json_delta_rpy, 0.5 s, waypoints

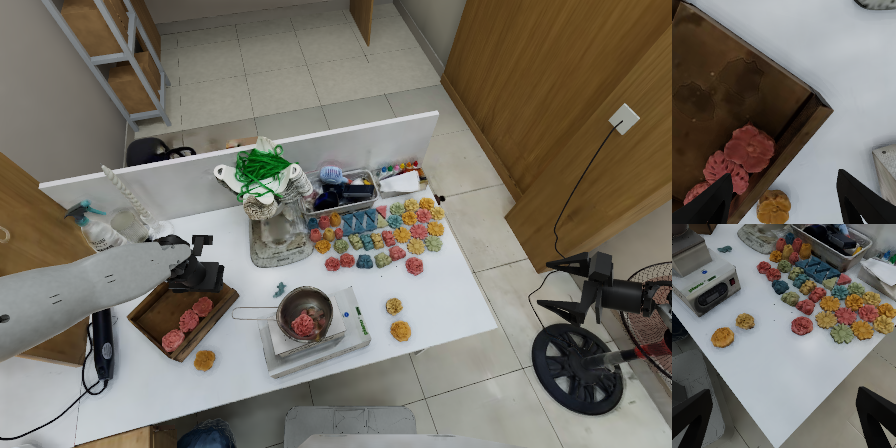R 395 -386 295, 39 73 -56, 88 -47 1, 89. L 442 384 143, 5 -1 -100, -3 -100 1, 65. Base. Head 0 60. Camera 160 59 956, 50 0 -87, 0 -100 0

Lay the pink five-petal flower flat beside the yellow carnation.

{"right": {"position": {"x": 0.1, "y": 0.0, "z": 0.2}}, "left": {"position": {"x": -7.2, "y": 44.7, "z": -41.1}, "rotation": {"roll": 1.0, "pitch": 3.2, "yaw": 13.4}}, "head": {"pan": 0.0, "tilt": 0.1}}
